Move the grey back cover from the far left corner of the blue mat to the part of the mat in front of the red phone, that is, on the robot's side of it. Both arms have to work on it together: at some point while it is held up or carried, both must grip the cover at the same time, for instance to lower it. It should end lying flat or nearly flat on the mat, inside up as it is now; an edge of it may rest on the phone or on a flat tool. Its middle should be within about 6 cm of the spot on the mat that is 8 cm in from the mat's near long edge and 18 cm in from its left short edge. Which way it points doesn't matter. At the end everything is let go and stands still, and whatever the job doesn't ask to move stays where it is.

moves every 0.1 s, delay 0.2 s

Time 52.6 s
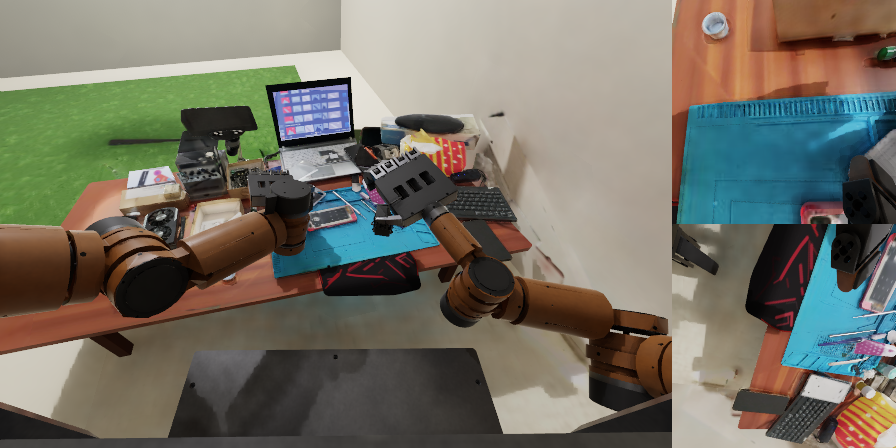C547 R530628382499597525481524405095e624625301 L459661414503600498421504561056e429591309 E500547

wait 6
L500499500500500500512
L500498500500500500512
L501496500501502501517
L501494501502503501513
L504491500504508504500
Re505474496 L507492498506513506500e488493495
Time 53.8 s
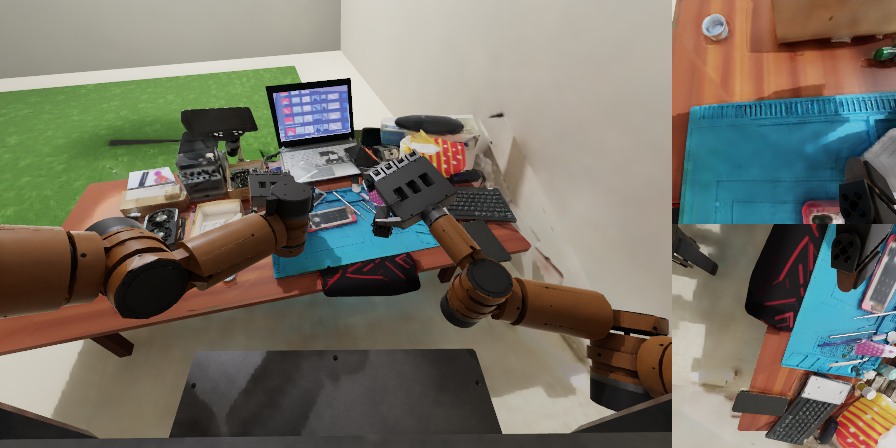C547 R530629382499597525480524405095e625624301 L460660414502600500422502562083e428591309 E500547

R501498500e504476497 L505494496505511505500e489490497
R501498501e501486497 L502492500504508505500e493502491
L504497498503506503500e498505489
L504500498503506502500e500504490
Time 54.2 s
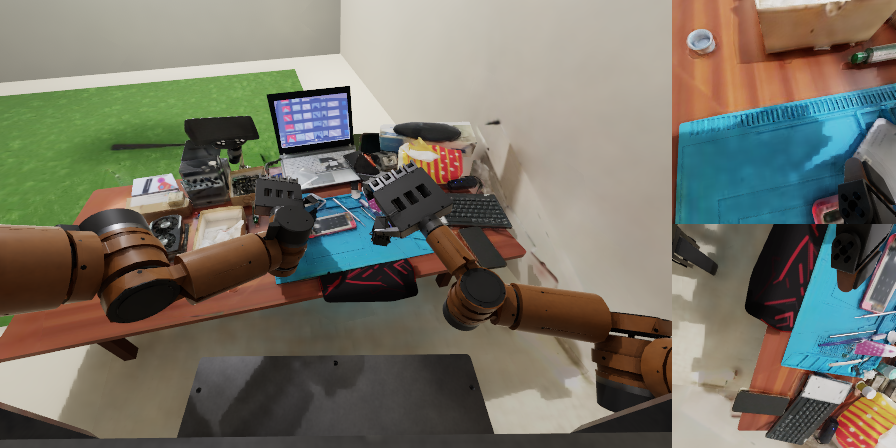C547 R532635383499597525481524405095e628624302 L465663414494600508433490573083e426596309 E500547

L502501496501504503500
L503501498502504502500
L503501498502505501500
L503500499502505502500e488510500
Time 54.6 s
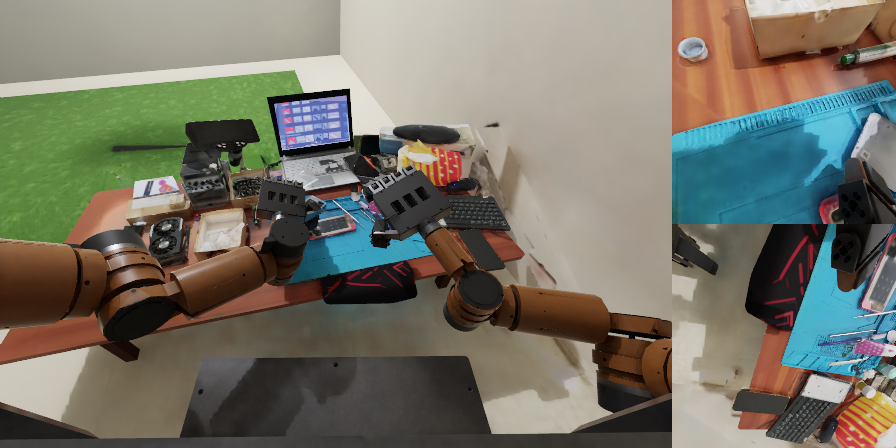C547 R530638381499597525481524405095e626625299 L464667411492599512439485578082e420604304 E500547

L502502499502503502500e494501503
L502499500502503502500
L502499499502503502500
L502501499502503501500
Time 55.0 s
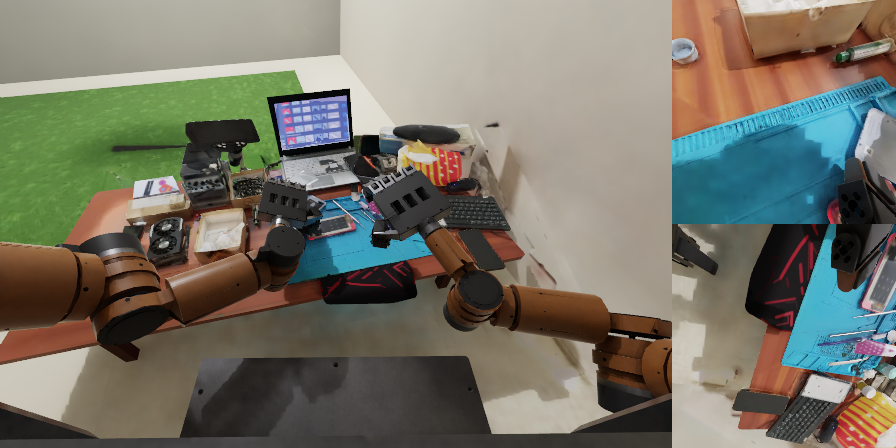C547 R530638381499597525481524405095e626625299 L465667411490598516444481581082e417607303 E500547

hold
L500501500
L500501500
L500501500e500495505
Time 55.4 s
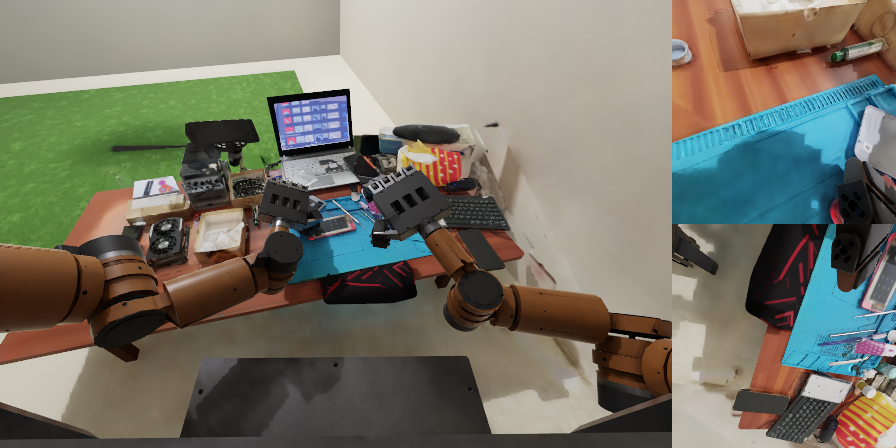C547 R530638381499597525481524405095e626625299 L466668410489598517447480582082e415608303 E500547

L500502500e501493506
L500500501
L500501500
L500502500
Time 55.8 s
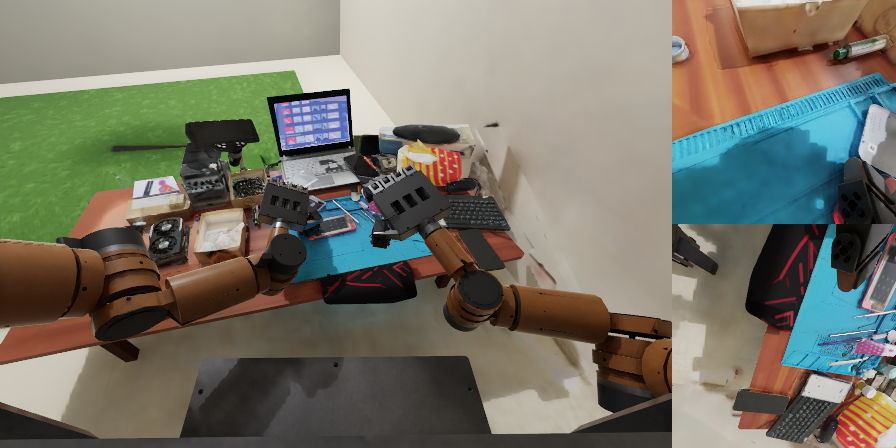C547 R530638381499597525481524405095e626625299 L466668410489598517447479582082e417606304 E500547

hold
hold
hold
hold
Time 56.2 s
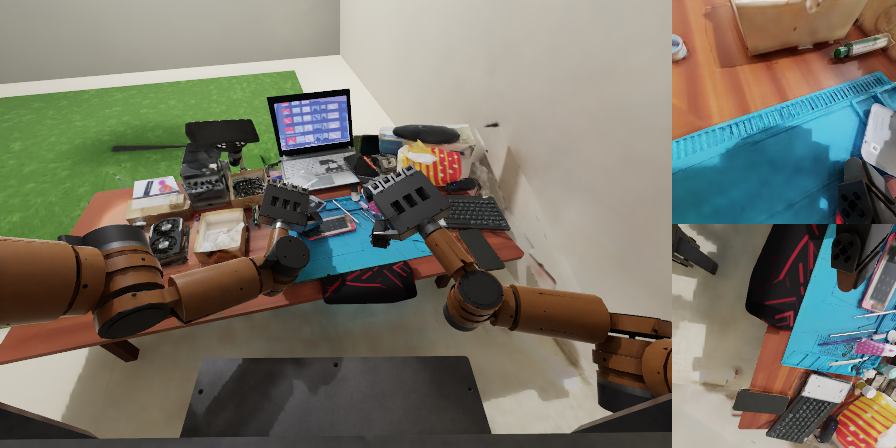C547 R530638381499597525481524405095e626625299 L466669410489598517447479582082e419604304 E500547

hold
hold
L499501503
L497502506
L494502505500498500500e505499500
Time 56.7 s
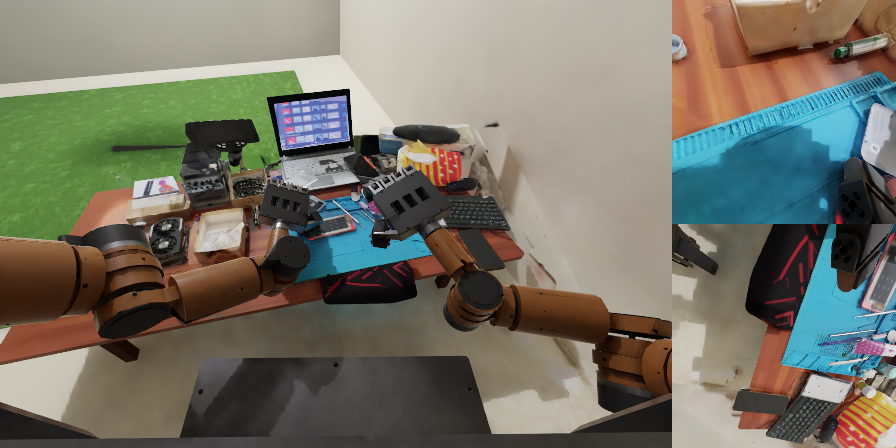C547 R530638381499597525481524405095e626625299 L465669411489598518447479582082e419604305 E500547

L492501502500495501500
L491501501500494500500
L492502502500494499500
L495501501500496500500
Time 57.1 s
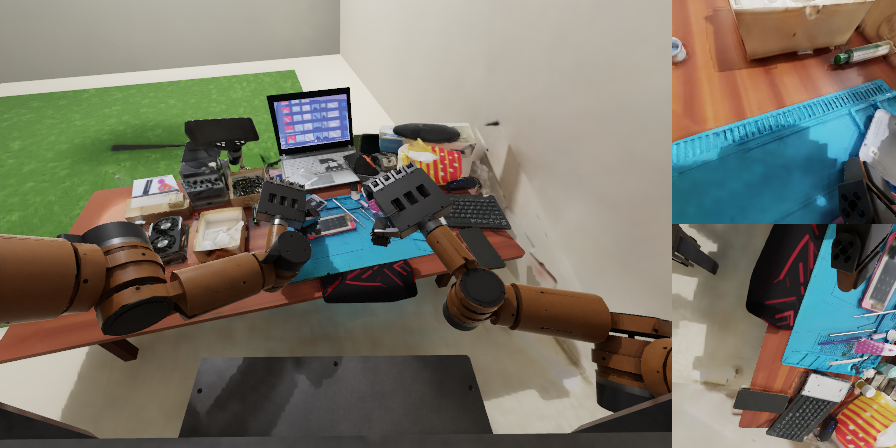C547 R530637381499597525481524405095e626626300 L462668412488598517442479579082e421602305 E500547

L496502501500497500500
L493500501500496500500
L495501501500496500500
L499499500
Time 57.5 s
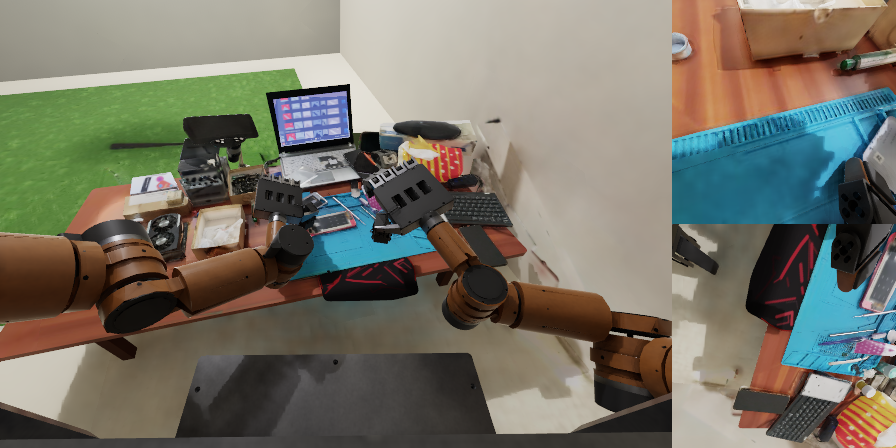C547 R532633383499597525481524405095e628625302 L462664415487598516437479575082e425600307 E500547

L501497499
L499492499498498498500e499498497
L497488499496494496500e495504498
L495492498495490494500
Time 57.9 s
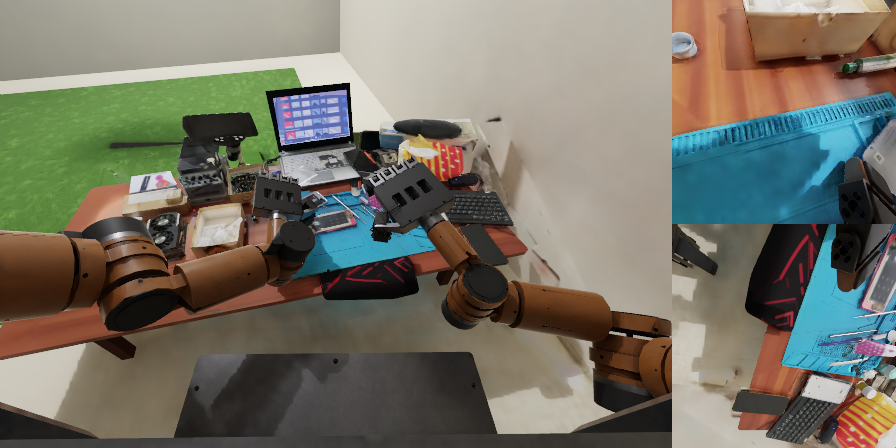C547 R530631380499597525481524405095e625623298 L459660412487598515435481573082e424596305 E500547

L496495498495489493500
L498496499496492496500e509487505
L499500500497496497500
L499499500498496497500
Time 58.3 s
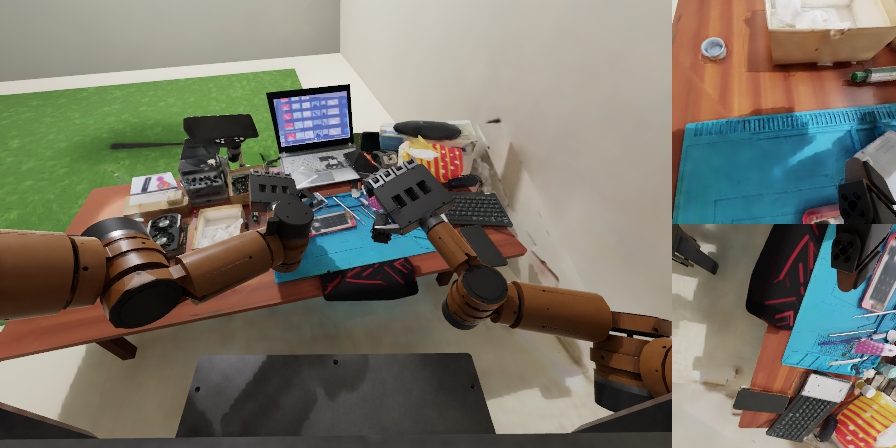C547 R532633383499597525481524405095e628625302 L459660414494600506423492564082e428595308 E500547

L499501499498495497500
L499501499498496498500
R500502499
hold
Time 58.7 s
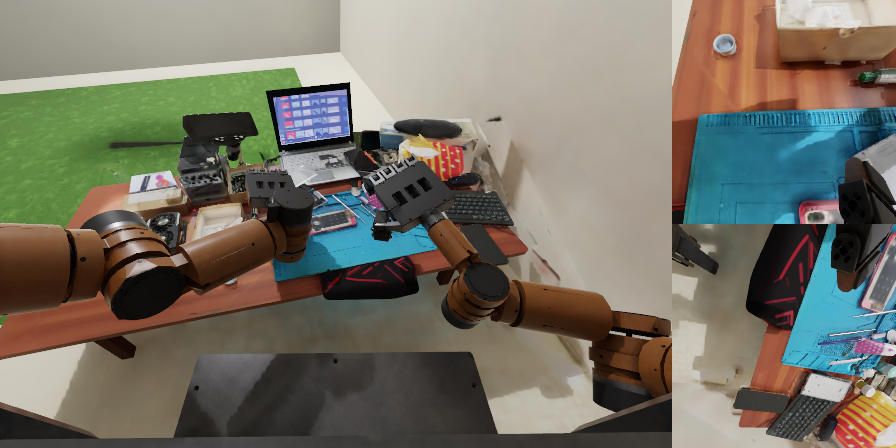C547 R530631380499597525481524405095e625623299 L457657410498600502420497559082e428591306 E500547

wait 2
L500502500
L501502500500501500500
L501502500
L501502500500501501500
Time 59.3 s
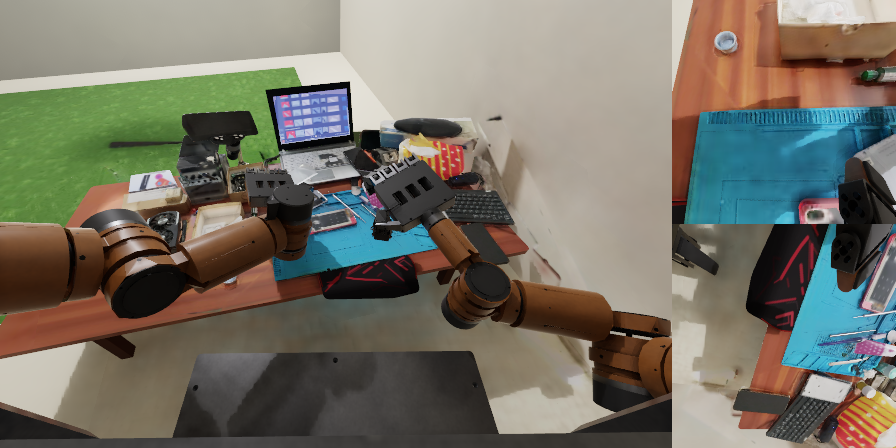C547 R530630380499597525481524405095e625623299 L457656411498600502420497560082e428590307 E500547

L501503500
L502503500501501500500
L502503500
L501503500
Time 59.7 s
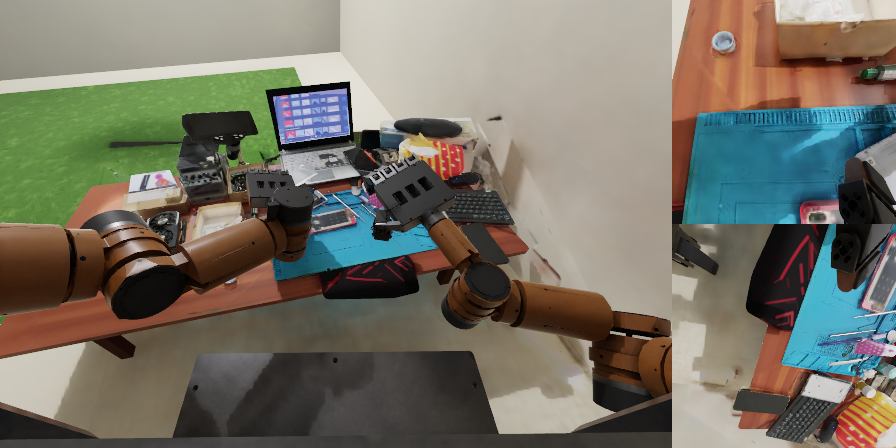C547 R530630380499597525481524405095e625623299 L458657411498600503421496561082e428590306 E500547

L501502500500501500500
L502503500
hold
L501502500
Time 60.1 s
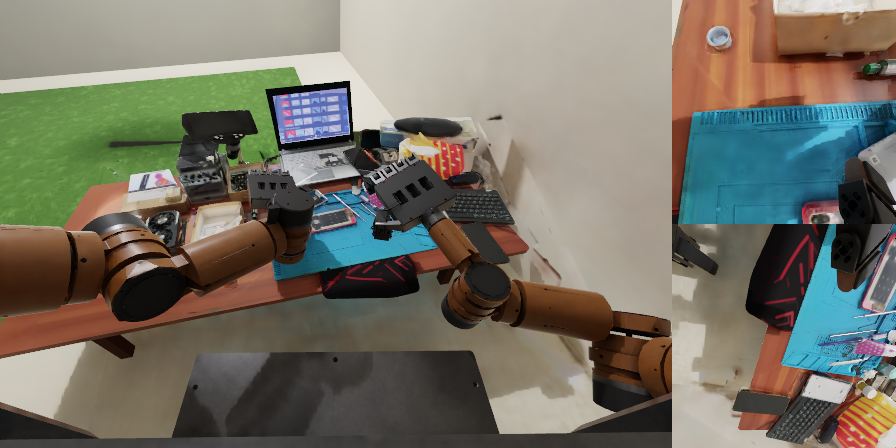C547 R531630381499597525481524405095e626624301 L458658412498600503421496562082e429592307 E500547

L502502500500501501500
L502503500
L501502500
L501503500
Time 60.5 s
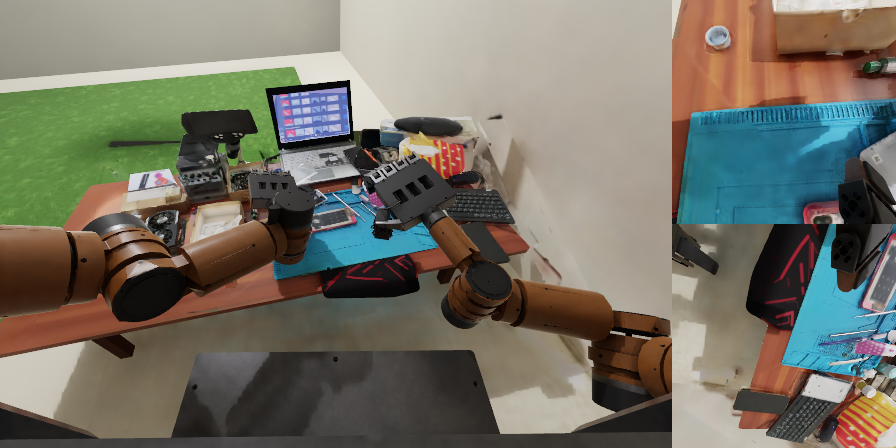C547 R531629381499597525481524405095e626624301 L459658412497600503422496562082e429591307 E500547

L501503500500501500500
L501503500
L500503500
L500503500
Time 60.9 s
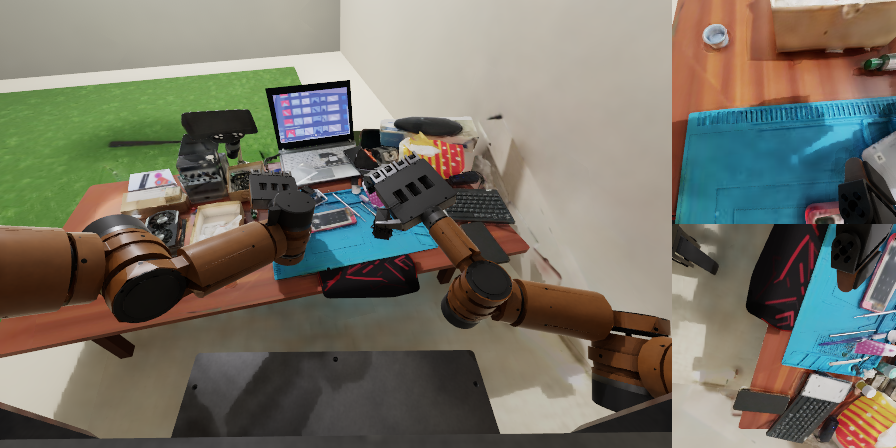C547 R531629381499597525481524405095e626624301 L459659412497600503423496563082e429592307 E500547

L500503500
L500503500
L500502500
L501503500
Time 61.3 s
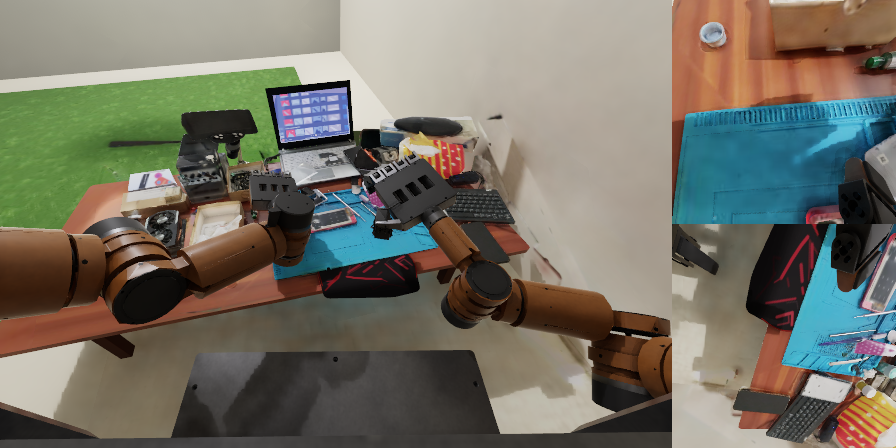C547 R531629381499597525481524405095e626624301 L459660412497600503423496563082e429593306 E500547

L500503500
L500503500
L500503500
L500502500
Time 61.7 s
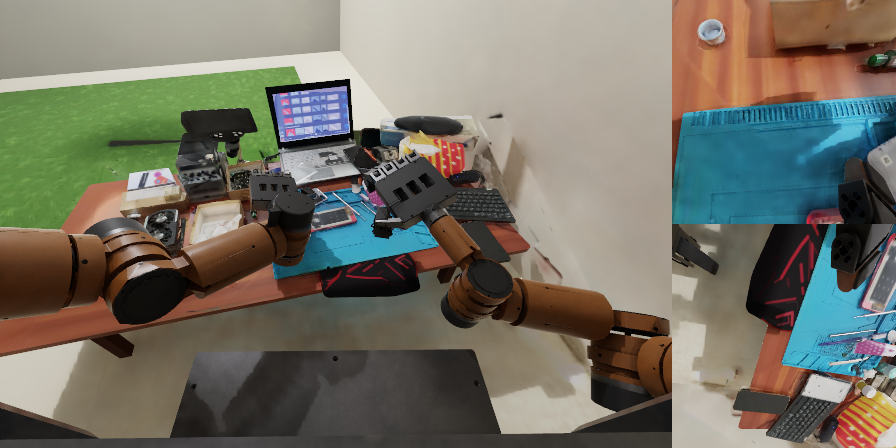C547 R531628381499597525481524405095e626624301 L459660412497600503423496564082e429592306 E500547

L501502500
L501503500
L500503500
L500502500
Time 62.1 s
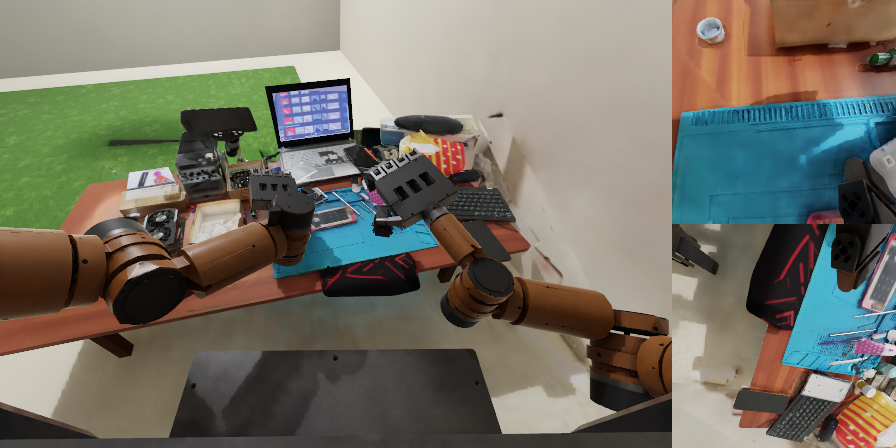C547 R530629382499597525481524405095e624625301 L459662413497600503423496564082e428594307 E500547

L500502500
L500503500
L500500500
L500500500
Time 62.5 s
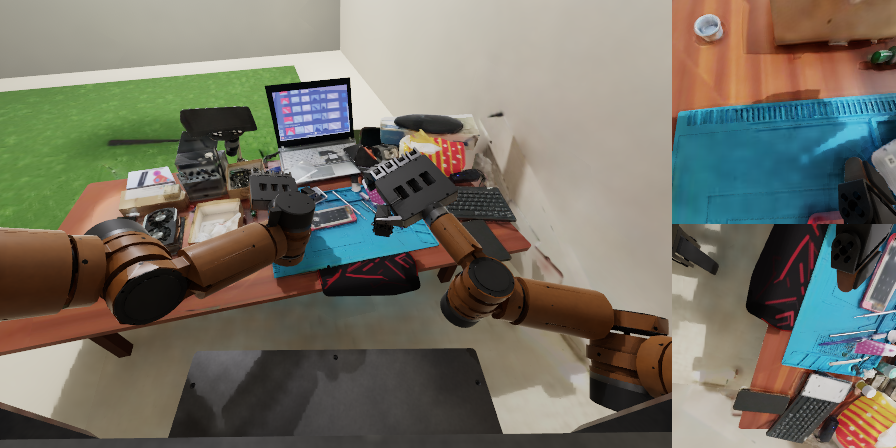C547 R530628382499597525481524405095e624625301 L459661413498600503423496564082e428594307 E500547

hold
hold
hold
L500501500500500500493
L500502500501500500493
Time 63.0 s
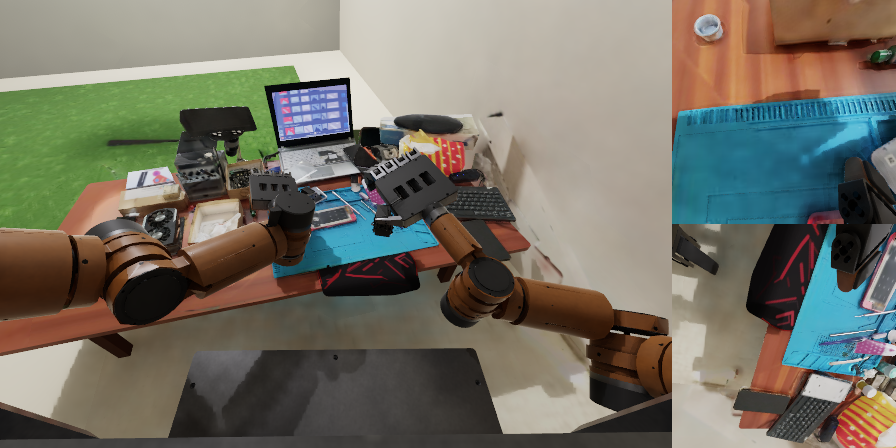C547 R530628382499597525481524405095e624625301 L459661413497600503423496564082e428594307 E500547

L500502500501500500492
L500502500500500501492
L500501500500500501491
L500501499501500501494
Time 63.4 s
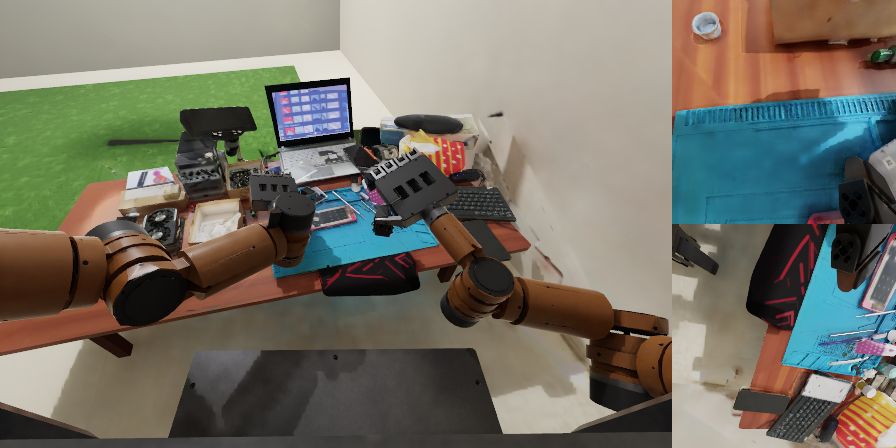C547 R530628382499597525481524405095e624625301 L459661413497600504424495564068e428594307 E500547

hold
hold
hold
hold
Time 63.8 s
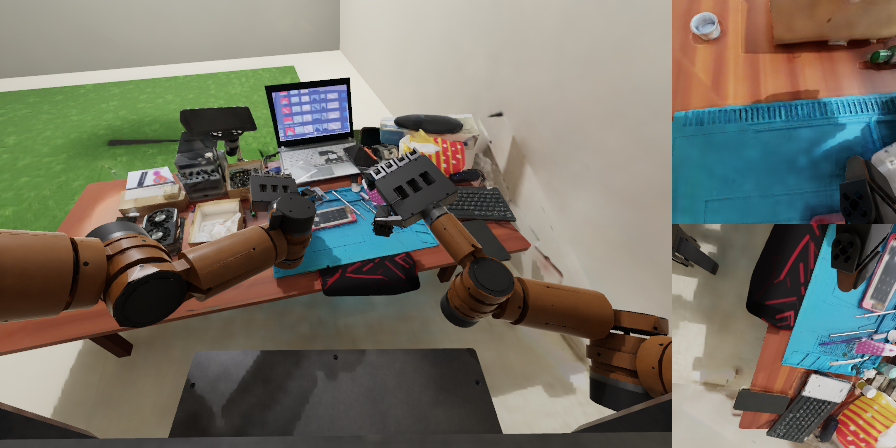C547 R530628382499597525481524405095e624625301 L459661413497600505424494565061e428594307 E500547

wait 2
L500498500
L500496500
L500492500
L500488500
L500483500
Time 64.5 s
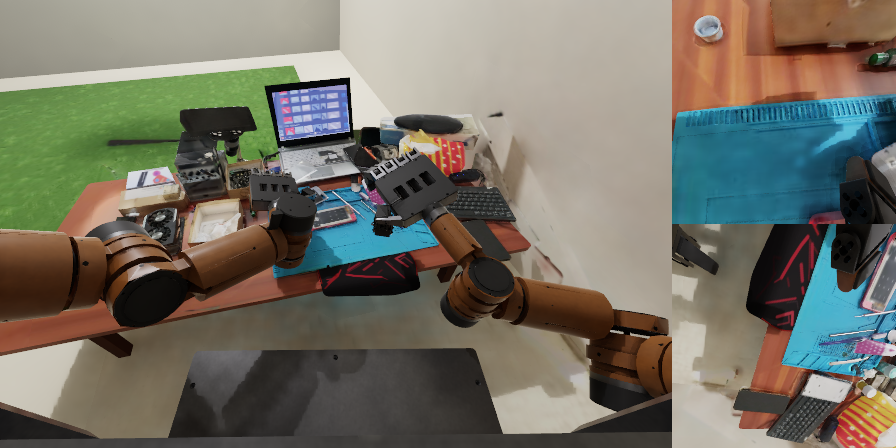C547 R530629382498597525480524405095e624624301 L459660413496600505424494564062e428593307 E500547

L500481500
L500488500
L500496500
hold
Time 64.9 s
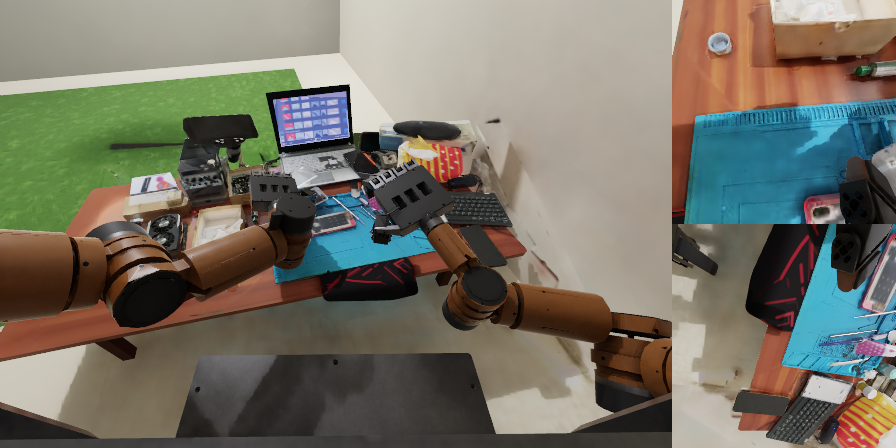C547 R532633383499597525481524405095e628624302 L461659414496600505423494564062e431593307 E500547

hold
R497501500499499500493 L502496496500502500500
R495503501499499500494 L504492491500504500500
R497501501 L503492493
R496503500499499500500e499490500 L504500491499503498500e484512492
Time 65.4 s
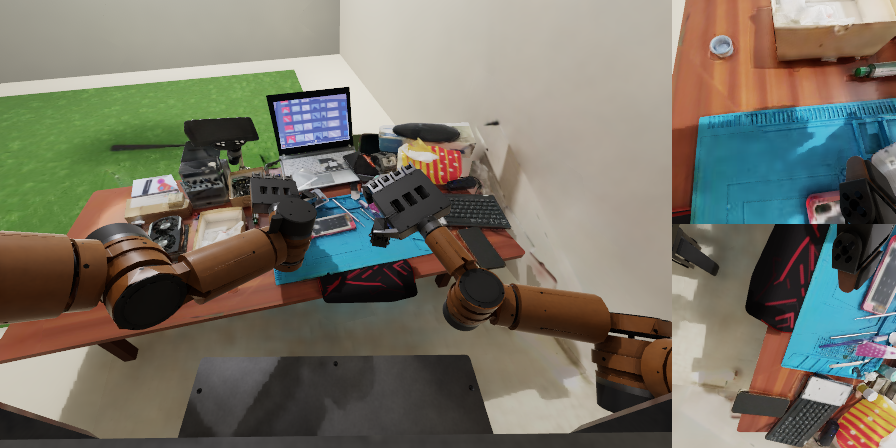C547 R529637381499597524482523405088e626624300 L460659410495600505425493566062e426597304 E500547

R495503500e499489501 L505496489500504499500e484507494
R496501500499499500500 L505492489500504500500
R496502500 L503497490500503500500
R496503500499499500500 L504498491500503500500
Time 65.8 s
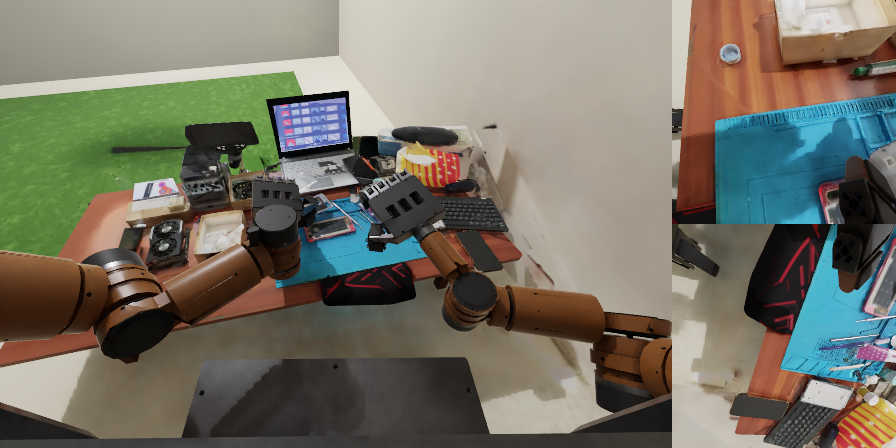C547 R528643381498597522483522404089e626625300 L463662405496600505429494570062e420609299 E500547

R495504500 L505498489500503500500e483510503
R495504500499499500500 L506497488500504499500e479510506
R494503500 L506495489501505500500
R495503500499499500500 L504498490500503500500
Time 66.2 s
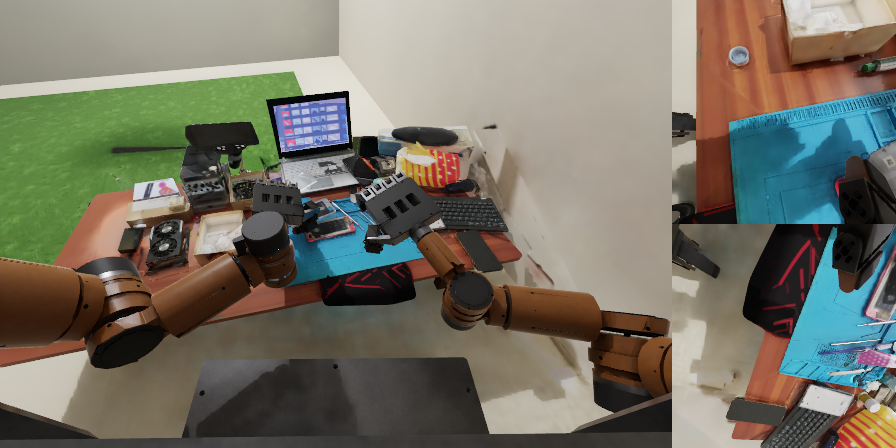C547 R526645381498598521484520403089e625625300 L465661401497600505433494574062e414615297 E500547

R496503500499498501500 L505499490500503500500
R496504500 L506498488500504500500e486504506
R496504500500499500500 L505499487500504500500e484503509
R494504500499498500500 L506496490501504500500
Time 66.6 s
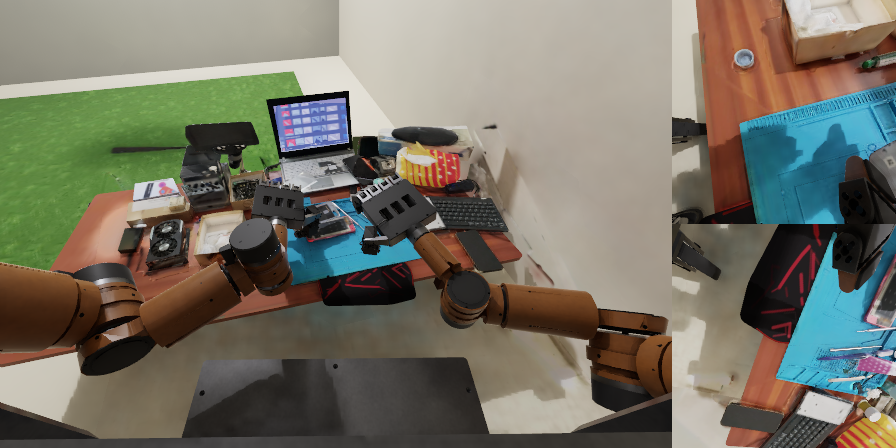C547 R524647381496598520486519403089e625625301 L467661395497600505437495577062e410618296 E500547

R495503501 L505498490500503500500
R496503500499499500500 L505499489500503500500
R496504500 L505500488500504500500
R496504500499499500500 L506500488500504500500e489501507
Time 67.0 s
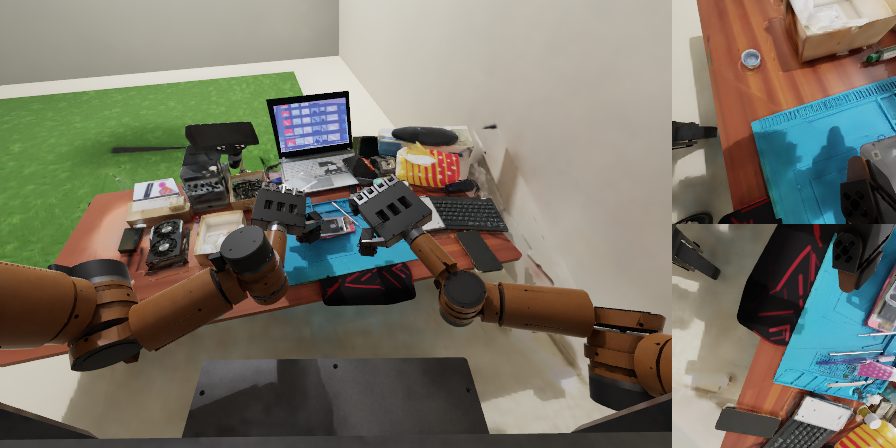C547 R522649381496598518488518402089e624624301 L470660391498600506441494581061e405619297 E500547

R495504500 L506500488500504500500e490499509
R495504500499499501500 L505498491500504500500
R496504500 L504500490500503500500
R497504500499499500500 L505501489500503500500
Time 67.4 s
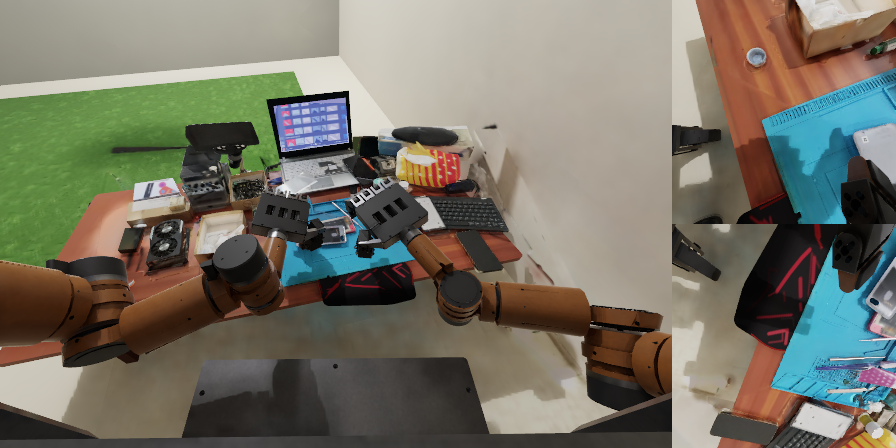C547 R520651381495599516490516402089e623624302 L472660386498600505446494584061e401620298 E500547

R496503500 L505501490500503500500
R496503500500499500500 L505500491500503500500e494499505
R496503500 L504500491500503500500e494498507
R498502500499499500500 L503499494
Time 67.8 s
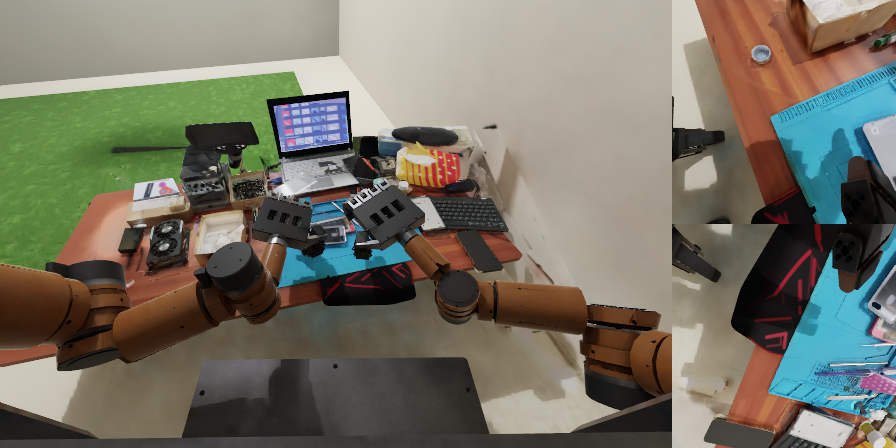C547 R518653381494599515491515402089e622624303 L474661380498600506450494587061e399621297 E500547

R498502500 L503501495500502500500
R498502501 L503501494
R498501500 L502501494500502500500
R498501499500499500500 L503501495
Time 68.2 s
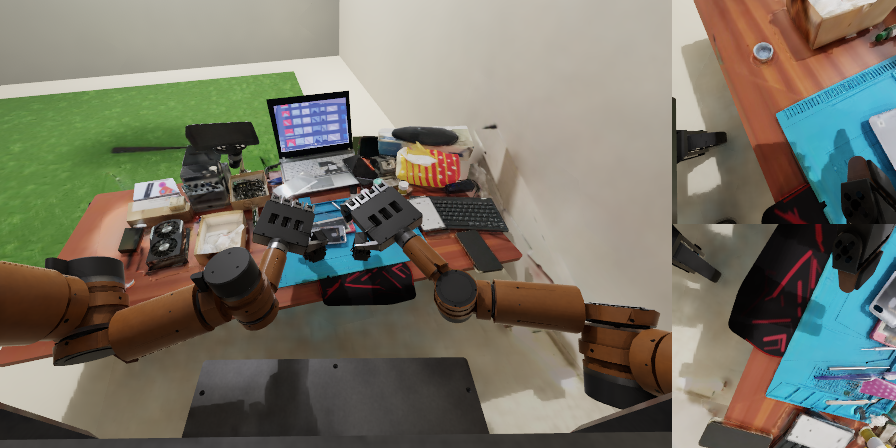C547 R517654381494599515492514401089e622623303 L476661378499600506452494588061e397621298 E500547

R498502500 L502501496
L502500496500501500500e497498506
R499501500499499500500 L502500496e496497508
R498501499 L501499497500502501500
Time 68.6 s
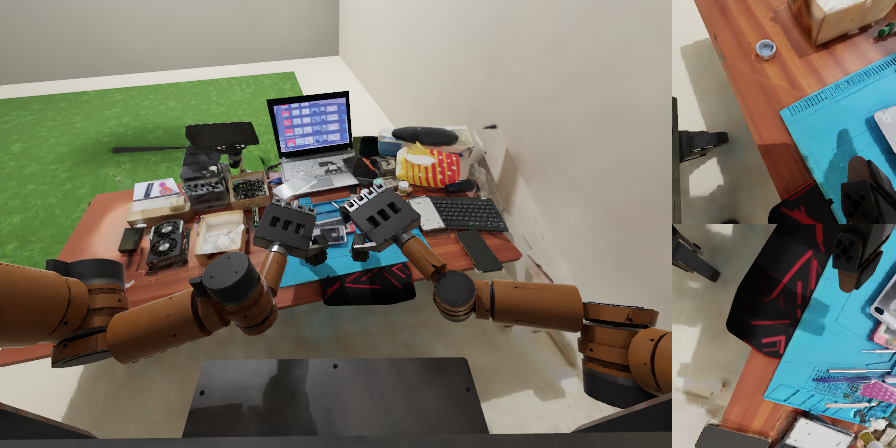C547 R516655381494599514493514401089e621623303 L477662376499600505454495589061e397622298 E500547

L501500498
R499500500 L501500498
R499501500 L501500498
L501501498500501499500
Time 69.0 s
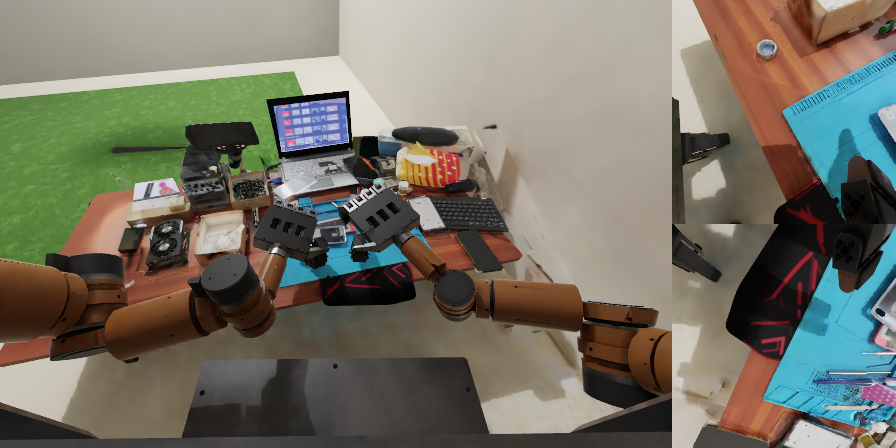C547 R516656380494599513494513401089e621623303 L477662375498600506456494590061e396621299 E500547

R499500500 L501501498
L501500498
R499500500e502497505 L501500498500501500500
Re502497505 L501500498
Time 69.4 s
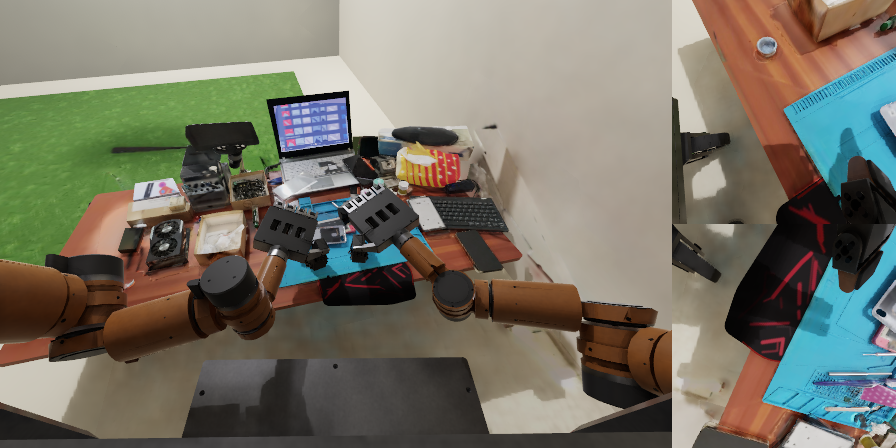C547 R516656380494599513494513401089e621623304 L478662374499600506457495590061e395621299 E500547

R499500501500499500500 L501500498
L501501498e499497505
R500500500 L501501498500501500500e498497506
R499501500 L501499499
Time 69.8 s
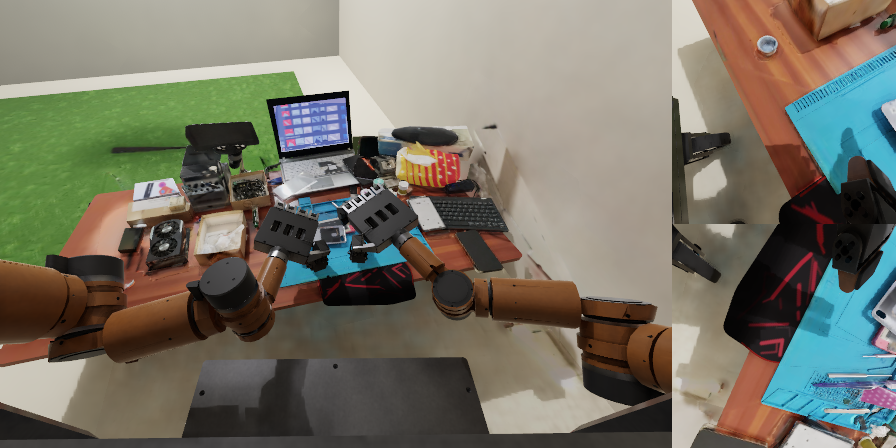C547 R515657381494599513494513401089e621622305 L478663373499600505457495590061e395621299 E500547

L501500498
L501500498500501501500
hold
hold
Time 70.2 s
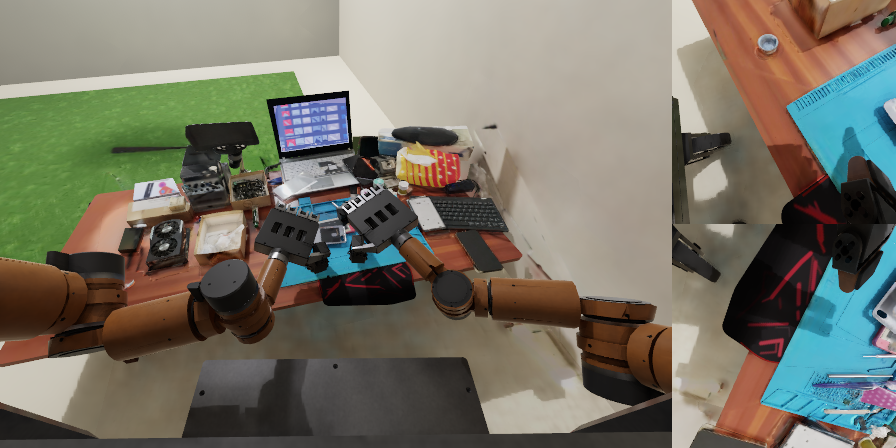C547 R515657381494599513494513401089e621622305 L478663373498600506459494591061e395621300 E500547

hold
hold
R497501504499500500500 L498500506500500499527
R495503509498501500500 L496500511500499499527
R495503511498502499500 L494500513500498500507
